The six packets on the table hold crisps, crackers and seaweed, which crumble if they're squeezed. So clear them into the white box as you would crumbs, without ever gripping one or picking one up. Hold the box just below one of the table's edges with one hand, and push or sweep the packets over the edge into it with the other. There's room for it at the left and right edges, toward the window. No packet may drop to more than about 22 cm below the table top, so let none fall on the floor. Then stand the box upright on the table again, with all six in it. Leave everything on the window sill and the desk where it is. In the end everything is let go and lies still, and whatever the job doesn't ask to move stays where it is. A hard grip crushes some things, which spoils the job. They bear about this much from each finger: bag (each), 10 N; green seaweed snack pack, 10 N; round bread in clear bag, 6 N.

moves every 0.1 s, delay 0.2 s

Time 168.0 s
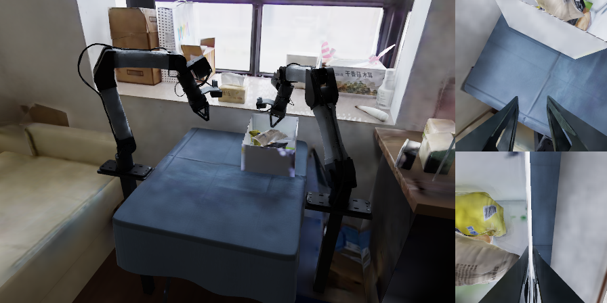C529 R550646566475597506523500597004 L479623537539591510525500403045

R504513493496501499496
R503509495
R503509495
R503509495
R503509495
R502507496
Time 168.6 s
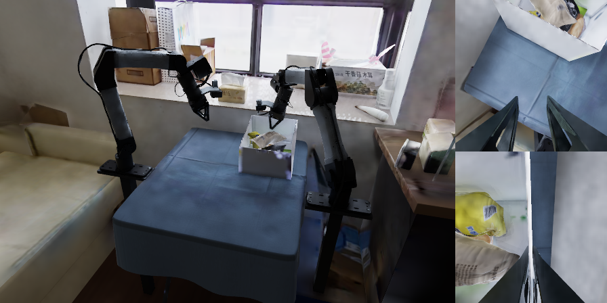C529 R550649567475597507525499597004 L479623537539591510524500403045

R501504498
R501502499
R501502499
hold
hold
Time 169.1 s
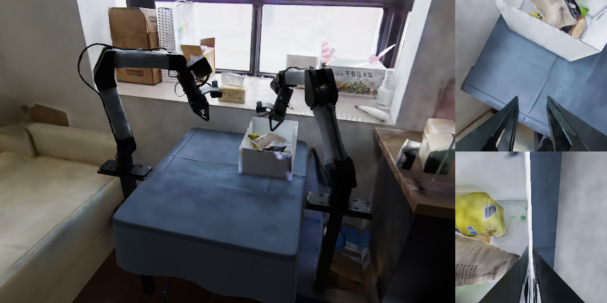C529 R550651565476597505526501597004 L479623537539591510524500403045

hold
hold
R500500501501500500528
R500500501500500500528
R501499501501500500518
R501499501
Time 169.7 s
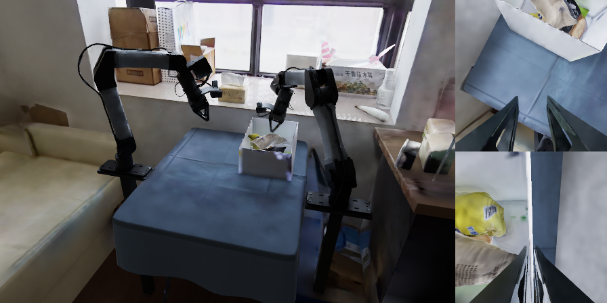C529 R550652565475597504526502597021 L479623537539591510524500403045

R501499501
R502498501
R503486501
R504474501
R509454501
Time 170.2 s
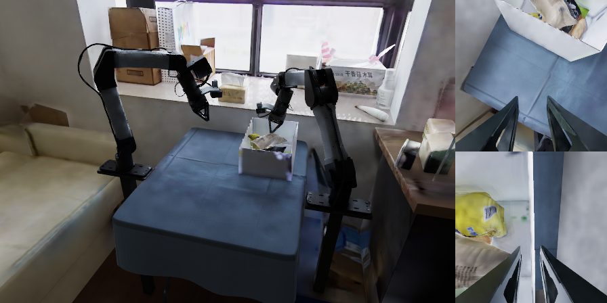C529 R550652565475597504526503597030 L479623537539591510524500403045

R512438506505500500500
R524437503506500501500
R533443499507499501500
R534456495505498500500
R528458496506497501500
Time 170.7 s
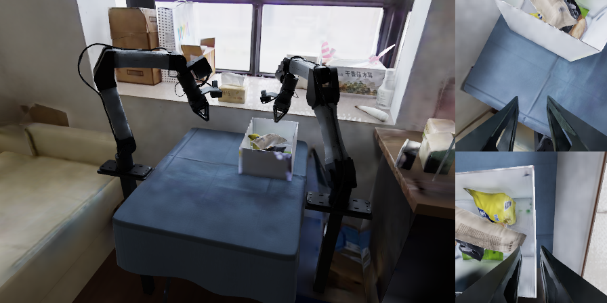C529 R555637562476597501527506596030 L479623537539591510524500403045

R514467499507497501500
R504477501507497501500
R499483501506497501500
R499485500504497501500
R499486500504498501500
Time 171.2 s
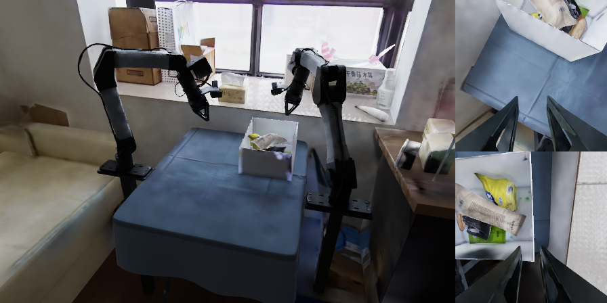C529 R564629561476597502528505596030 L479623537539591510525500403045

R499486501504498501500
R499487501504499501500
R499490501503499501500
R499494500
R500498500
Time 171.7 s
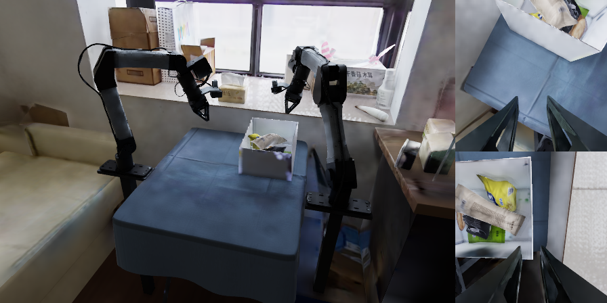C529 R564626561476597504526502597030 L479623537539591510525500403045

hold
hold
hold
hold
hold
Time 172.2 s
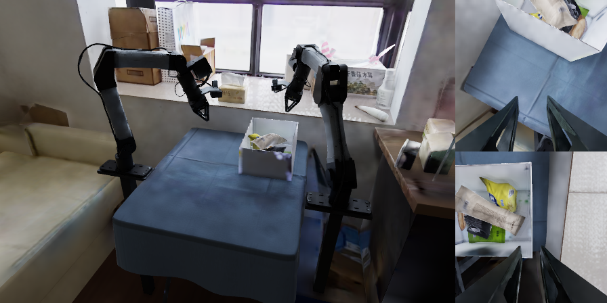C529 R564625561475597505525501597030 L479623537539591510525500403045

hold
hold
hold
hold
hold
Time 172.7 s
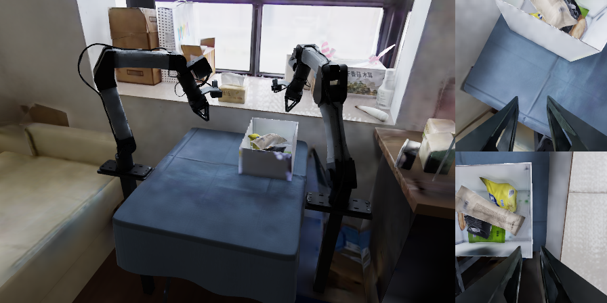C529 R564625561475597505525501597030 L479623537539591510525500403045

hold
hold
hold
hold
hold
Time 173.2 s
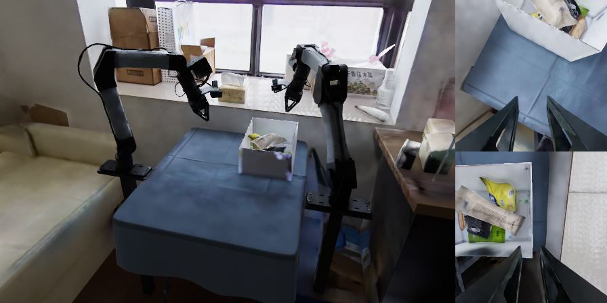C529 R564625561475597505525501597030 L479623537539591510525500403045

done
